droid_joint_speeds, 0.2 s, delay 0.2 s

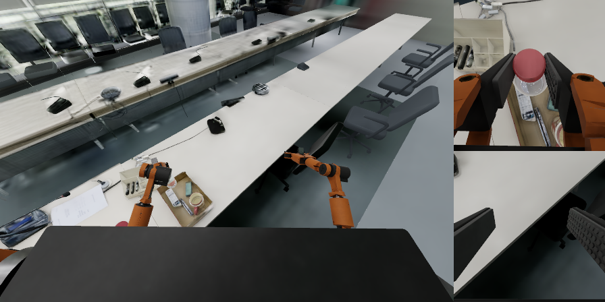R joints 112 -78 -85 -77 17 52 -8, 625 -395 298, 76 1 -65, -2 -100 -3, 73. L joints -86 -106 110 -114 38 85 -33, 501 369 315, 53 24 -81, 41 -91 0, 30. Torso joints 240. Base. Camera 58 0 1043, 61 0 -79, 1 -100 0

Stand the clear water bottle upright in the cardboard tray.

[0.00, 0.00, 0.00, 0.00, 0.00, 0.00, 0.00, 0.00, -0.07, 0.35, 0.35, 0.04, -0.16, 0.17, -0.40, 0.73, 0.000, 0.000, 0.000, 0.00]
